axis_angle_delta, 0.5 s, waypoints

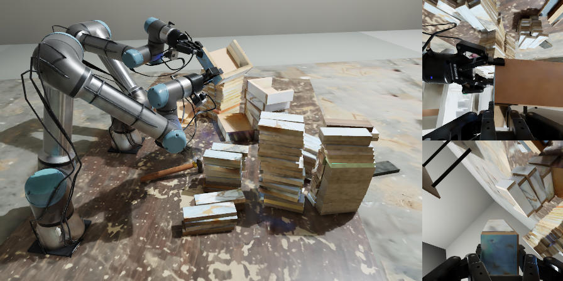R 474 199 424, 55 83 -1, -59 39 -71, 55. L 411 236 499, 82 -53 -23, 52 85 -7, 19. Camera 613 -978 819, -12 85 -51, 99 14 0

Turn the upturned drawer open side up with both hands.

right position: 2.8 0.0 1.6; rotation: -0.55 -0.83 -0.07 22.3; gripper: 1.4
left position: 0.3 1.8 -1.7; rotation: -0.55 -0.83 -0.05 22.6; gripper: 0.0
